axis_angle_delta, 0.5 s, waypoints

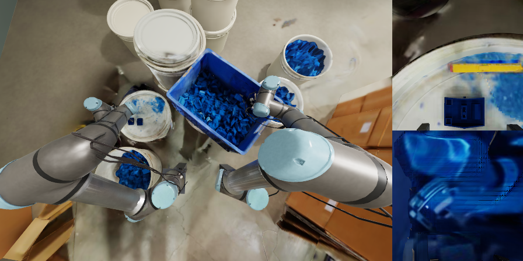R 530 -362 509, -9 -26 -96, 58 77 -26, 54. L 455 687 438, -1 13 -99, 100 8 0, 74. Camera 248 74 1308, 13 1 -99, 2 -100 -1

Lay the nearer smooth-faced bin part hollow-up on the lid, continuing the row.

right position: 0.2 0.3 0.0; rotation: 0.80 -0.52 0.30 2.0; gripper: 5.1
left position: 0.0 0.0 0.0; gripper: 7.5
